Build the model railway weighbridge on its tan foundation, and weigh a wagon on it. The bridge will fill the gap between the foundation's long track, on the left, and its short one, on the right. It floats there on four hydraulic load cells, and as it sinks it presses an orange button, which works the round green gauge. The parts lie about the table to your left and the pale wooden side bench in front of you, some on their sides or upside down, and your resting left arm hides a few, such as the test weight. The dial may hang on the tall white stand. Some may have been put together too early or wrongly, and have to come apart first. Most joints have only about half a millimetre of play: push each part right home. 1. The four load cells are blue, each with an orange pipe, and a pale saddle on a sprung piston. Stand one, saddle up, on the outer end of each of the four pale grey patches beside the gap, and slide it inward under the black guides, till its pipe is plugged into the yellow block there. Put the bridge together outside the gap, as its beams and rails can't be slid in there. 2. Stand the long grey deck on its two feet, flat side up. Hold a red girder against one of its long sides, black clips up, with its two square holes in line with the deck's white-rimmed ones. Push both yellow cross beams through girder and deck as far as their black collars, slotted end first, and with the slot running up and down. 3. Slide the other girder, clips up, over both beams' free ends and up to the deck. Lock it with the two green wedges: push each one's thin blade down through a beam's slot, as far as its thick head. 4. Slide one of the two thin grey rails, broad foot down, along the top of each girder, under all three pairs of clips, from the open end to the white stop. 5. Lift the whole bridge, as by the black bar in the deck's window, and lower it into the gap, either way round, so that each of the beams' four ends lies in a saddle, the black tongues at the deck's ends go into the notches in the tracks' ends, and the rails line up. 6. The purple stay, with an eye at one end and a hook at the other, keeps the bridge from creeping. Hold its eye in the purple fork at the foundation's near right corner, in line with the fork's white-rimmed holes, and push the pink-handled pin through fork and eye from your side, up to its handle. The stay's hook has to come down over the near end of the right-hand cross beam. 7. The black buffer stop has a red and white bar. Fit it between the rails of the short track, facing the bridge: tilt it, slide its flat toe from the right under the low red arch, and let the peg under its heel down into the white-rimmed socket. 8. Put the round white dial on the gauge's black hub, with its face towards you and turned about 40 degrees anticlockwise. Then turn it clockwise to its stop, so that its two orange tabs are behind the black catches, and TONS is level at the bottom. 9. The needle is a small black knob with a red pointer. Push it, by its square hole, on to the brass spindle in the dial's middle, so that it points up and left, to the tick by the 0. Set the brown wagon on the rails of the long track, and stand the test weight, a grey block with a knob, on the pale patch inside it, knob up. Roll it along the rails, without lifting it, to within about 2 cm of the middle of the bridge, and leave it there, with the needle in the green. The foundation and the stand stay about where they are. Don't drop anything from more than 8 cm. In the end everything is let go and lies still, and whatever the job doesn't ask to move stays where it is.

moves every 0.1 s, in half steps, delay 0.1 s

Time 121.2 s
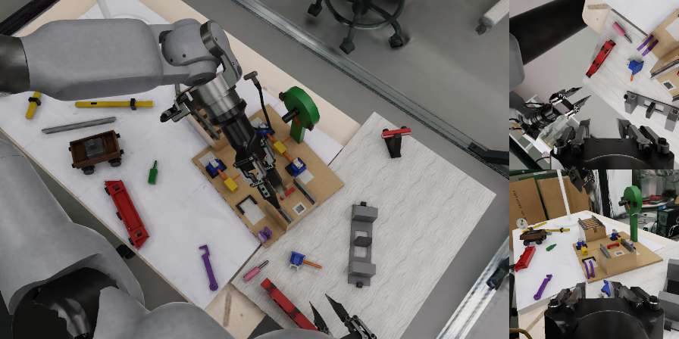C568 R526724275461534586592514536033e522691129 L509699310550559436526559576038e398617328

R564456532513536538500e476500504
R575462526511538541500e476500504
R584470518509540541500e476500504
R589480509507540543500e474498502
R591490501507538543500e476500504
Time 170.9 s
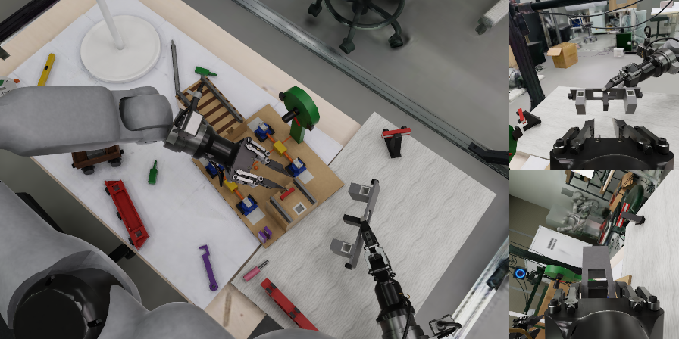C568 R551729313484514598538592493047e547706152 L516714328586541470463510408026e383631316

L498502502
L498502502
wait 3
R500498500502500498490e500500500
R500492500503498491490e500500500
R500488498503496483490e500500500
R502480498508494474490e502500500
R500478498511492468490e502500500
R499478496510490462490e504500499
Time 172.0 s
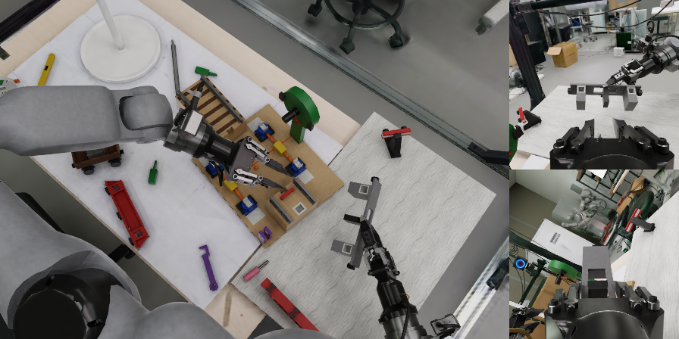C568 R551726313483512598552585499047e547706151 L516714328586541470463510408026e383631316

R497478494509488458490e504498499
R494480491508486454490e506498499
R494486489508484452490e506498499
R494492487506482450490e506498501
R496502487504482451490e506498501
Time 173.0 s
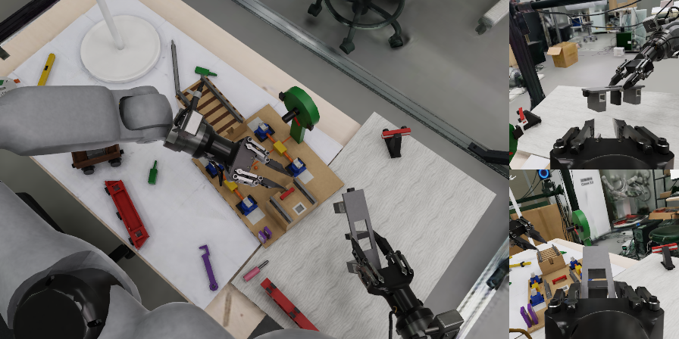C568 R548728306469526591594519527047e549706151 L516714328586541470463510408026e383631316

R511520484495490472490e504498499
R512516488495494481490e504498499
R509508494498498488490e504498499
R504502497499498494490e504498499
hold
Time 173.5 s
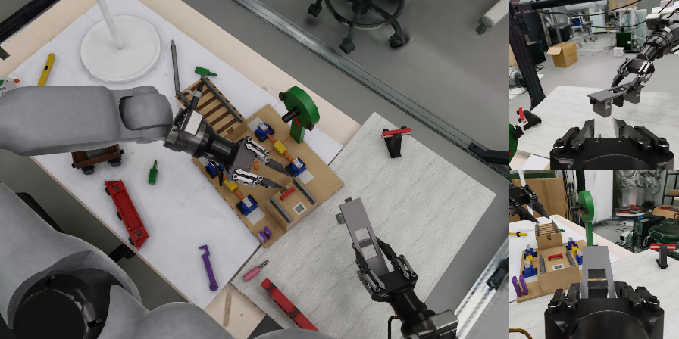C568 R550732303469535588595503532047e549706151 L516714328586541470463510408026e383631316

R504500499
R506500499
R504502499
R502502500
R485504494499494496490e496502501
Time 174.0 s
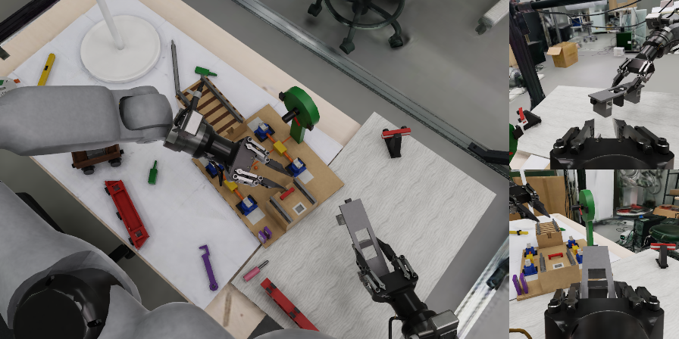C568 R551732302469535588595502533047e549706151 L516714328586541470463510408026e383631316

R446514479495482493490e486504500
R402522458488468488490e474508500
R380532437482460487490e465508500
R389530432482462487490e464508500
R414524438484470489490e467506499
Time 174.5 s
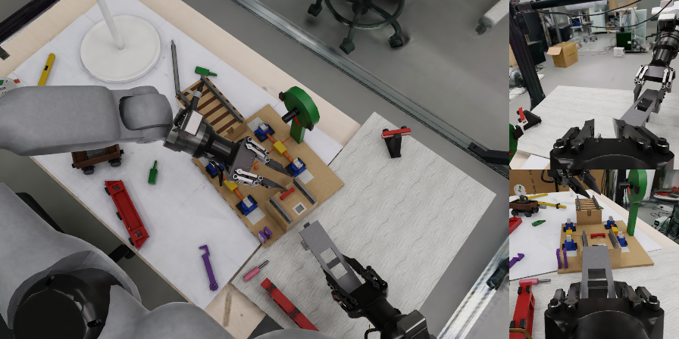C568 R532739291453549574583497555047e545707151 L516714328586541470463510408026e383631316

R446512458489482494490e478504500
R477502484496494499490e490502500
R491500497
R496500499
R496500499
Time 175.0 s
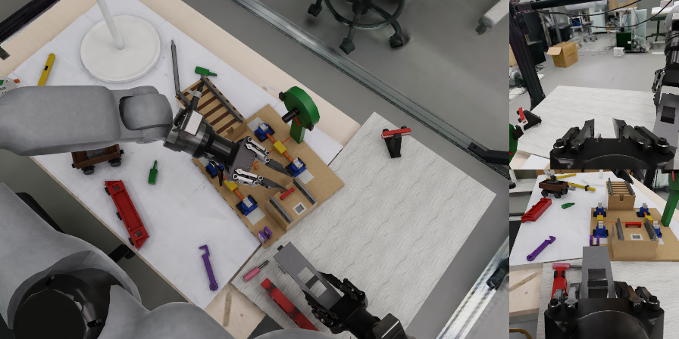C568 R523741284448556565577497564047e541708151 L516714328586541470463510408026e383631316

R496500501
R496502501
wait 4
R500508500
R500516500
R500518498498500500490
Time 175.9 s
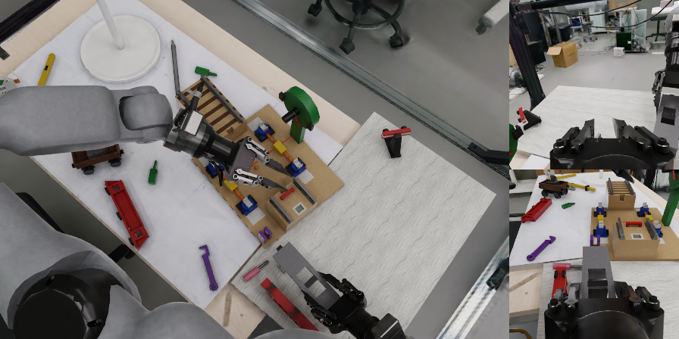C568 R523742284448555565577498564047e540708151 L516714328586541470463510408026e383631316

R500516498
R500514500
R500514500
R500514500
R500508500
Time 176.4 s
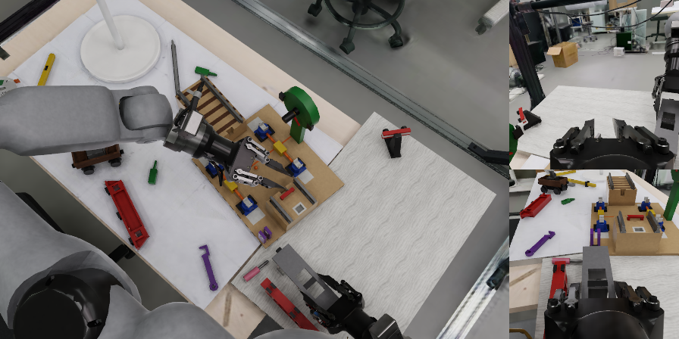C568 R523746284448556564577498564047e540708151 L516714328586541470463510408026e383631316

hold
hold
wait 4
R500502500498500502515
R500502500498500502515
R500500500500500500512
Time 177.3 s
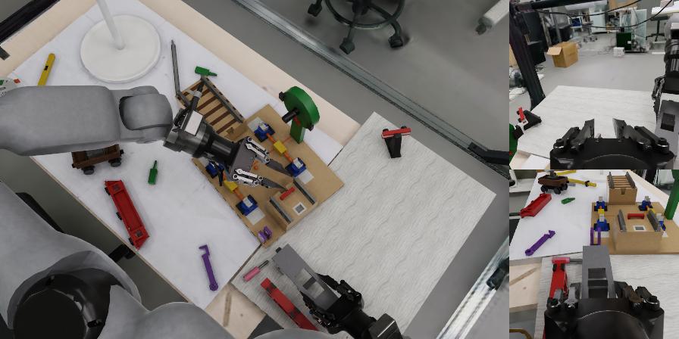C568 R523747284447556564577499564053e540708151 L516714328586541470463510408026e383631316

R500494502
R500496502
hold
hold
R507482493
R514464487
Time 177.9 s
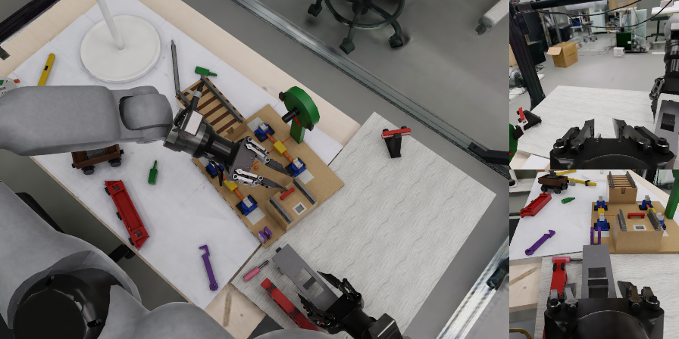C568 R523746284447555564577499564060e539708151 L516714328586541470463510408026e383631316

R536462476500510498486
R552466469500520498486
R550474469500520500490
R552474471500520500500
R557476468500524498500
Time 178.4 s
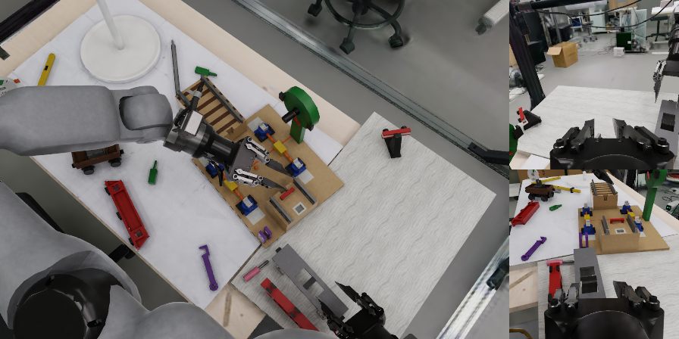C568 R533737278455555570584499554047e537704144 L516714328586541470463510408026e383631316

R553478469500522498500
R531486480500514498500
R528488485500512498500
R530488485500512500500
R528488485500512500500
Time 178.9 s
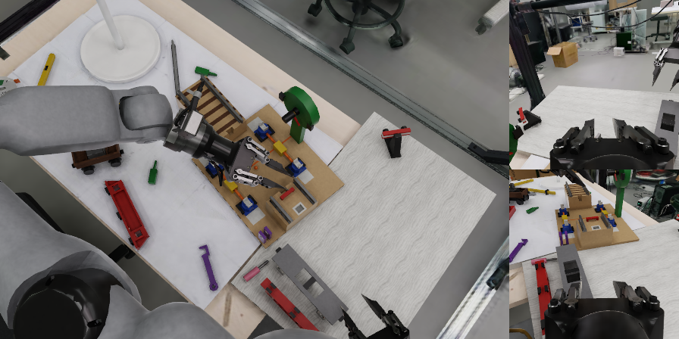C568 R543733272467556576591498541047e530699137 L516714328586541470463510408026e383631316

R522490486500510500500
R518492489500508500500
R515496491500508500500e478500500
R513496494500506500500e478500502
R513494492500504500500
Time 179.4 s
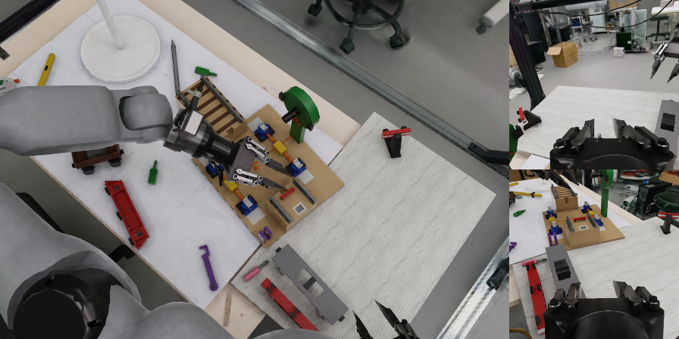C568 R548731270473555579594498534047e525698135 L516714328586541470463510408026e383631316

R515494491500506498500
R511496492
R506498497
hold
hold
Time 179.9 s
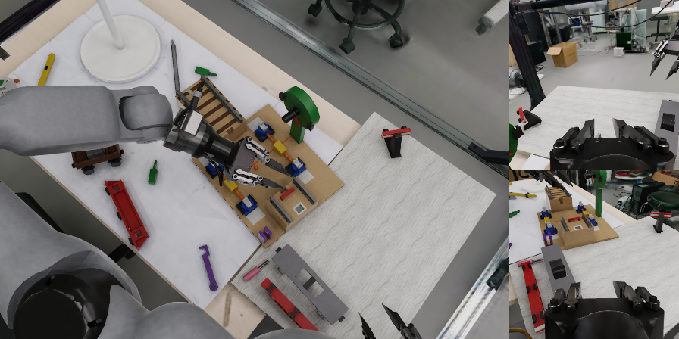C568 R551730269476555580595497531047e523697135 L516714328586541470463510408026e384630317

hold
L507500495e508496509
L530498483499504504500e525488526
L558496458497508509500e547476549
L578496432496510515500e570464563
L581504403497514521500e589454572
L573514382502518526500e610446573
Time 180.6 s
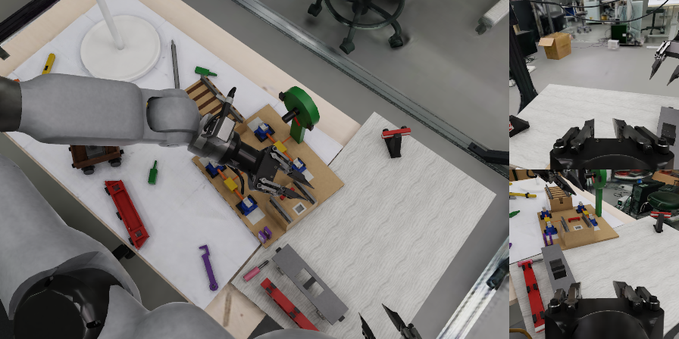C568 R550730269476555580595497531047e523697135 L529714320581549466459505409026e395625326

L552530363506520534500e627440568
L520542355510524537500e640436557
L486552356517526540500e645436542
L454556372521526541500e646438526
L431552392524528536500e639442509
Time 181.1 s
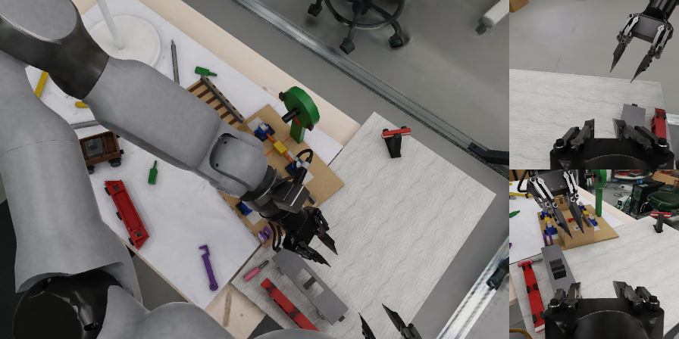C568 R551730269476555580595497531047e523697135 L535725289554575462444498417026e428610340

L418548421526528534500e625450497
L417538443525524528500e604460490
L433524465520518521500e577472489
L454512477510512512500e545482490
L482504491505506503500e519492495
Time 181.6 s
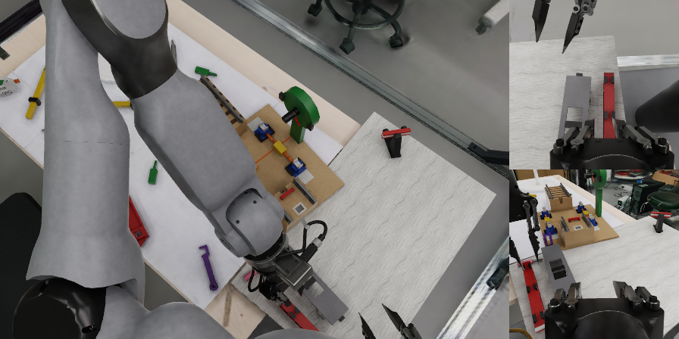C568 R551730269476555580595497531047e523697135 L518735274526592472429499429026e454599340

L493502497
hold
hold
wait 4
L499508496500500500514
L501516494500500500514
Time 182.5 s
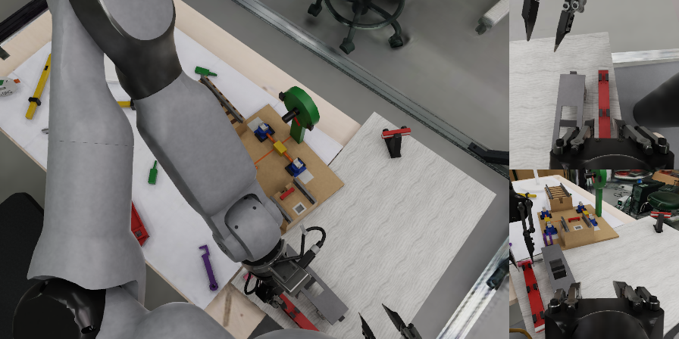C568 R551730269476555580595497531047e523697135 L517736273525593473428499430028e457599339

L501522492498502502509
L505522491
L509522490
L509520490
L509518492
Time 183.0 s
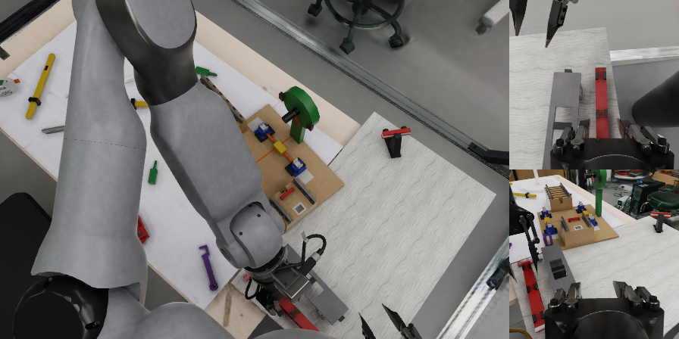C568 R551730269476555580595497531047e523697135 L517742271524593473428498431039e462603341

L509514494
L507510495
L507510495
L507510495e518506499
L508510497e518506499
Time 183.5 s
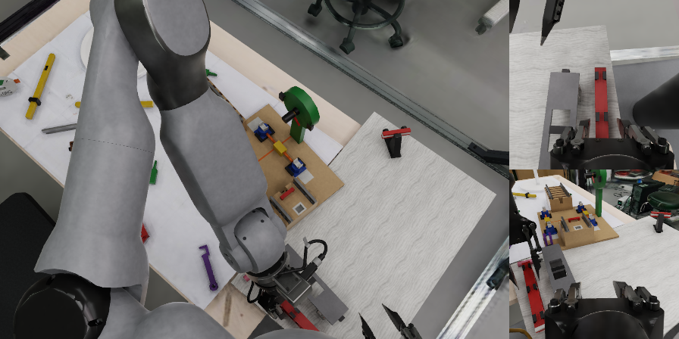C568 R551730269476555580595497531047e523697135 L518745270524593473428498431039e465607341

L504510499
L502506500
hold
L502500500500500498461
L502500500500500498461
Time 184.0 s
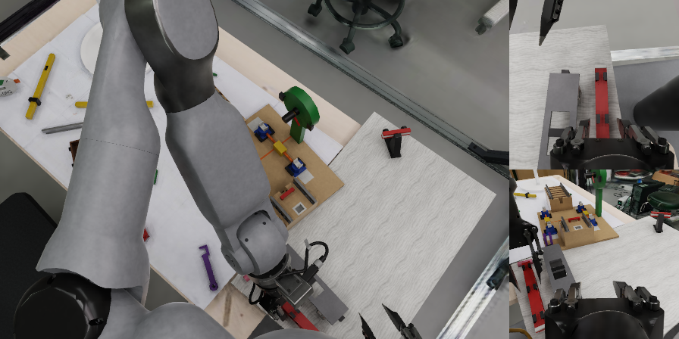C568 R551730269476555580595497531047e523697135 L518746269524593473427498431033e467607341

L500500500500500500474
L500500500500500500483
L500500500500500500483
L500500500500500500483
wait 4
L500472500
L502444500
L512418508
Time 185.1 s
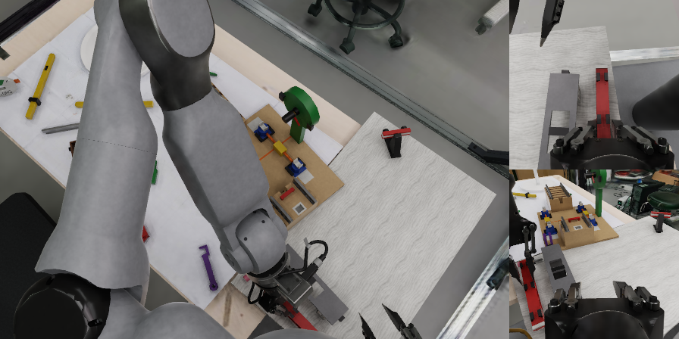C568 R551730269476555580595497531047e523697135 L518743269524593472428498431019e465604340

L515408516
L527414542
L537426561502504498490e445424463
L545460575504504497490e475452474
L546490577503502495490
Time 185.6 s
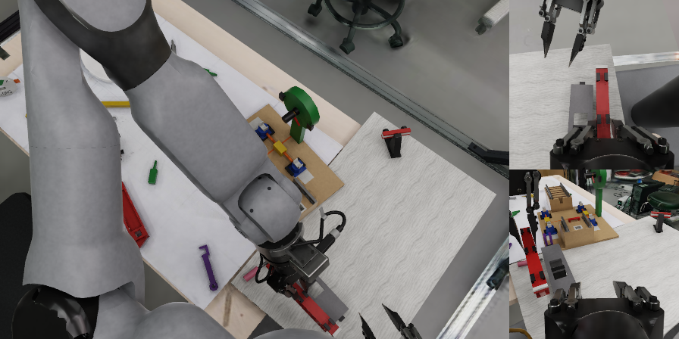C568 R551730269476555580595497531047e523697135 L522724277523593471426497433019e453588334

L536504569502502498490
L532526557
L528546546
L520552533500502502490
L514532522
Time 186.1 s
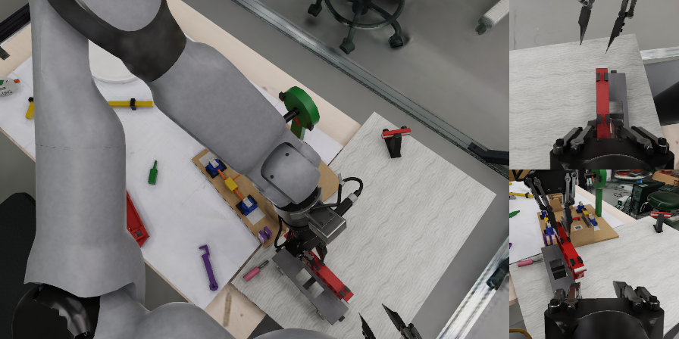C568 R551730269476555580595497531047e523697135 L531729291523593471425498434019e456590335

L509528505
L505532495
L505530491
L505524493
L507518495
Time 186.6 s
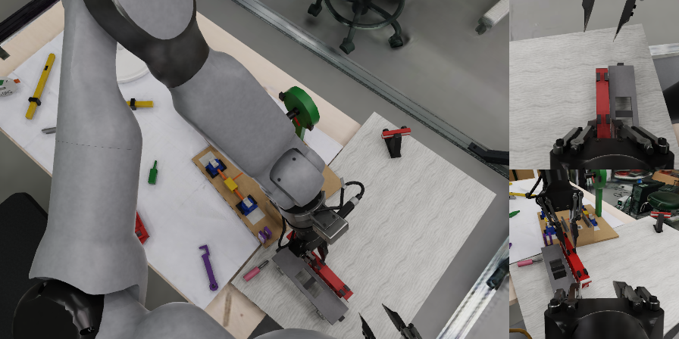C568 R551730269476555580595497531047e523697135 L532737292522593471425498434019e462595337

L505514495
L508512497
L506510497
L506510497
L506510497
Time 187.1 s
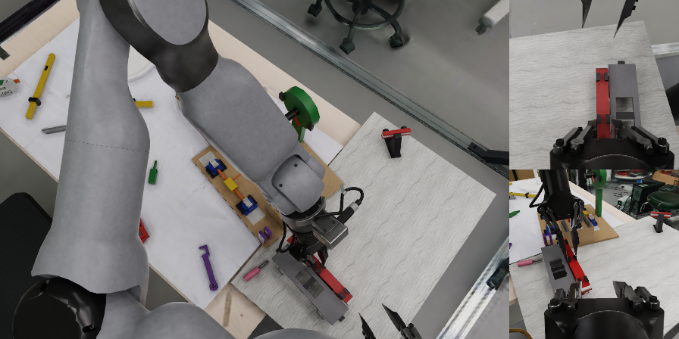C568 R551730269476555580595497531047e523697135 L532741291522593471425498434019e465598338

L506508497
L506502499
L506500499
L506498499
L504498499
L504498499
L504498499
L504498499
hold
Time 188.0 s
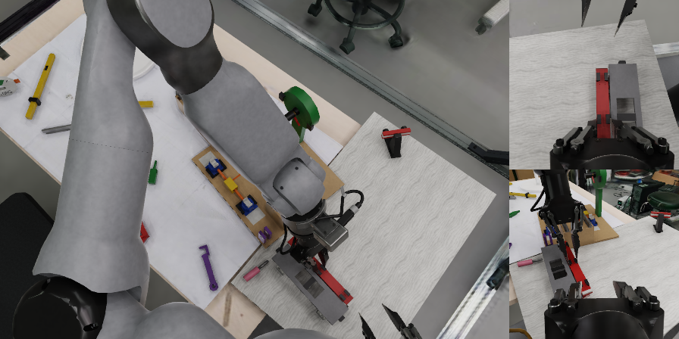C568 R551730269476555580595497531047e524698136 L533743290522593471425498434019e466599338

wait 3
R479512518498488498500 L500500498
R457524536495474497500 L499500496
R465518530498478498500 L499500494
R467518530496478499500 L497502496
R454526538494472499500 L497502496
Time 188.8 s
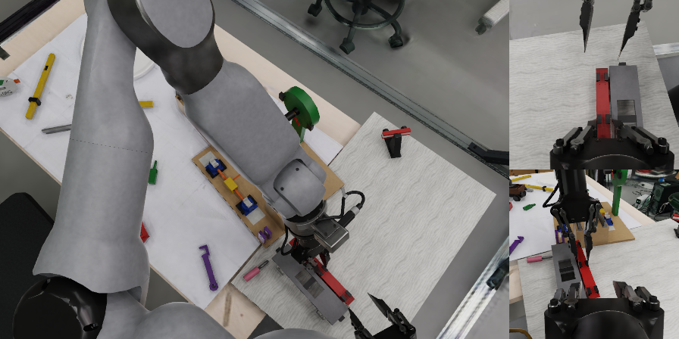C568 R544733274466558574590496544047e534701140 L534742290523593471424499435019e466599338

R467518532496480499500 L495502497
R470520527496482499500 L496502499
R466522528498480498500
R470520527498482498500
R478514516498488498500
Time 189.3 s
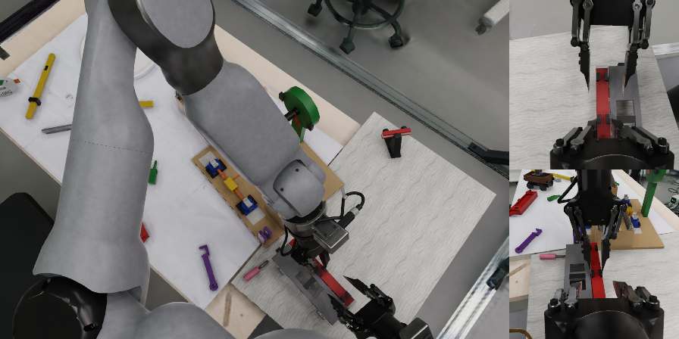C568 R535738282454561564579496561047e546706150 L533742289523593471424498435019e466599338

R488516512498494500500e522500512
R489520508e515498506
R493522507
R493514505
R495510505
